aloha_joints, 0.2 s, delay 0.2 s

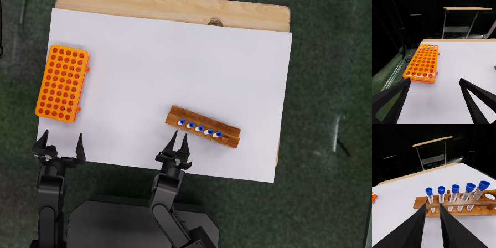R joints -12 5 38 -98 -10 -53 29, 482 -107 110, 94 -14 -31, -20 -96 -17, 27. L joints -2 -6 2 112 6 0 -43, 440 242 125, 92 2 -39, 2 -100 -1, 99. Camera 469 -128 1507, 4 1 -100, 12 -99 0
[-0.033, -0.100, 0.043, 1.955, 0.098, -0.001, -0.745, 0.99, -0.205, 0.094, 0.659, -1.718, -0.166, -0.920, 0.505, 0.27]

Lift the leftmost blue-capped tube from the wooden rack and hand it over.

[-0.033, -0.100, 0.043, 1.955, 0.098, -0.001, -0.745, 0.99, -0.210, 0.090, 0.670, -1.715, -0.167, -0.922, 0.507, 0.28]
